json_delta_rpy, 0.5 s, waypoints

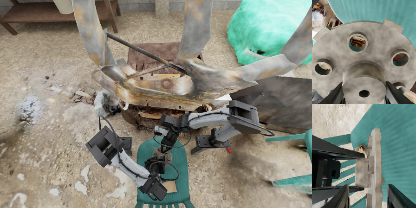R -50 4 570, -61 44 -66, 55 -37 -75, 40. L -96 27 548, 58 -40 -71, 7 89 -44, 42. Camera -166 47 1362, 46 0 -89, -2 -100 -1

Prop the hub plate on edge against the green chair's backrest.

{"right": {"position": {"x": -9.6, "y": 1.0, "z": -17.5}, "rotation": {"roll": -2.6, "pitch": 0.0, "yaw": -0.3}}, "left": {"position": {"x": -5.0, "y": 4.2, "z": -6.9}, "rotation": {"roll": 2.1, "pitch": 2.0, "yaw": 0.3}, "grip": 0.00}}
